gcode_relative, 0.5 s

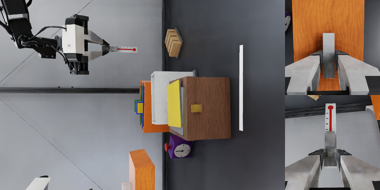R 276 -121 240, 50 -5 -87, 11 99 1, 16. L 97 225 197, 0 -42 -91, -100 2 0, 14. Camera -297 11 227, 98 1 -17, -17 0 -98

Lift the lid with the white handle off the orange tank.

T1 G91 G1 X0.0 Y0.0 Z0.0 A0.0 B0.0 C0.0 S0.0
T2 G91 G1 X-1.2 Y1.7 Z-61.4 A-0.1 B-0.1 C0.1 S0.0
